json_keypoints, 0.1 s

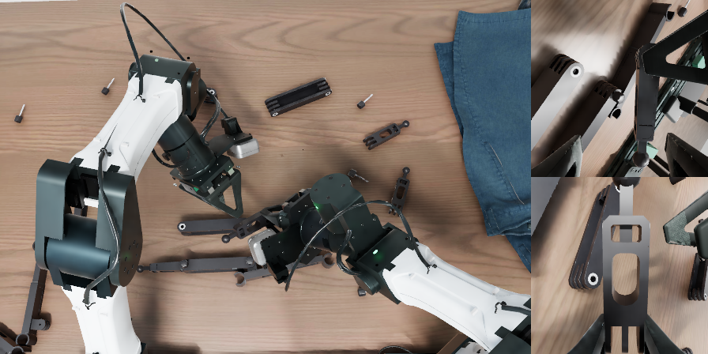R 250 26 96, 35 72 -60, 69 23 69, 21. L 263 93 124, -51 -43 -74, -46 -59 66, 52. Camera 30 19 907, 34 1 -94, -2 -100 -2
{"right": {"points": [207.7, -60.1, 168.4, 236.1, 21.3, 82.5, 264.1, 30.8, 110.3]}, "left": {"points": [324.8, 144.4, 212.8, 246.5, 71.4, 147.7, 279.9, 113.8, 99.9]}}

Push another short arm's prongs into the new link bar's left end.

{"right": {"points": [208.3, -59.9, 169.3, 240.5, 22.8, 87.2, 260.9, 29.7, 107.5]}, "left": {"points": [320.1, 137.5, 223.0, 242.6, 61.6, 160.3, 279.3, 99.2, 110.9]}}
